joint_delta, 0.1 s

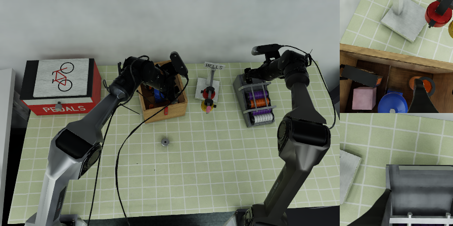R joints -15 122 -100 12 52 -29, 504 -395 110, 38 5 -92, 14 -99 0, 100. L joints -36 131 -124 -20 60 41, 435 -76 149, 19 -49 -85, -93 -36 0, 36. Camera -1 -7 909, 41 -6 -91, -5 -100 4

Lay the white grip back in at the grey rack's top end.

R486422606501495483501 L500500500500500500499
